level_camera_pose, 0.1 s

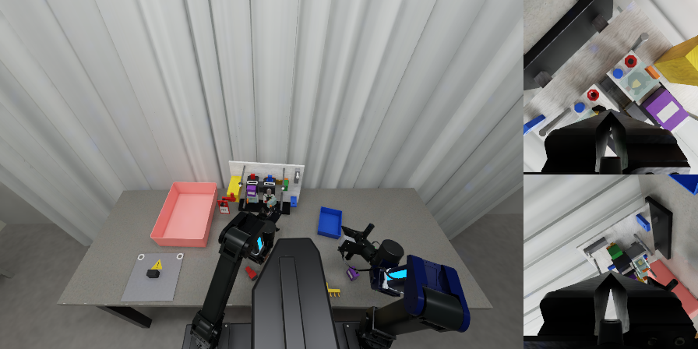R 311 757 440, -44 16 88, -39 85 -35, 0. L -9 835 582, -7 17 98, -73 -68 7, 0. Camera 996, -1 72 70, 100 1 0
R578689360456516588461585465000 L498709396493517598427432507000

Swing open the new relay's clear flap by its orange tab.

L498709400493518598428431507000
